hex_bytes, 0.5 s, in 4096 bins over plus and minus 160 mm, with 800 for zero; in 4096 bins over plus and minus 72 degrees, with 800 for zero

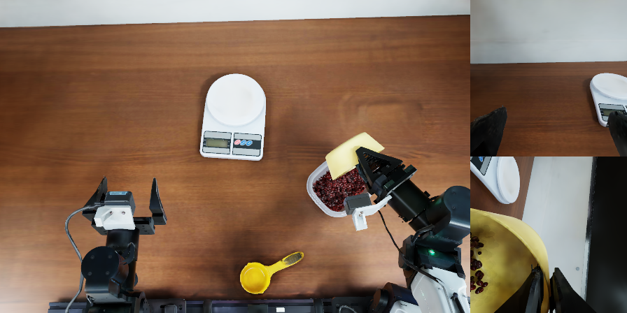R 225 699 250, -58 12 80, -13 -99 5, 4. L -218 720 200, -2 13 99, 100 0 2, 95. Camera 905, -2 94 34, 100 2 0

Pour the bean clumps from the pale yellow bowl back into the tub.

8177FE79777D804807FFF82181C8037EE803804000
